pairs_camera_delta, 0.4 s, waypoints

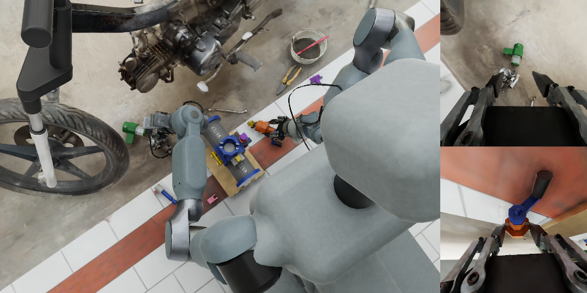R 184 -71 1398, -52 -3 85, -42 88 -22, 50. L -251 -71 1312, -52 2 85, 4 -100 5, 60. Camera 1376, 0 -25 -97

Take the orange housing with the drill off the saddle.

R: position x=+7 y=-3 z=+10 rotation rx=+2.7 ry=-5.6 rz=+1.5 grip=-34 | L: rotation rx=-0.1 ry=+0.0 rz=+0.0 grip=-1
